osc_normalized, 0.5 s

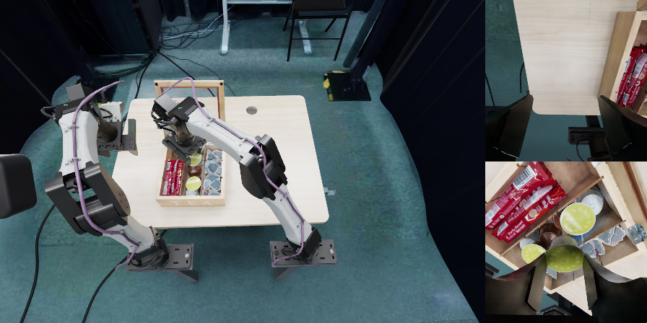R 303 128 128, 16 22 -96, 77 -64 -2, 47. L 305 350 169, 33 0 -94, 2 -100 0, 87. Camera -143 -31 866, 50 -1 -87, -3 -100 0

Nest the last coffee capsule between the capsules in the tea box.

[-0.014, 0.060, -0.030, -0.050, 0.045, 0.016, 0.08, 0.000, 0.000, 0.000, 0.000, 0.000, 0.000, -1.00]
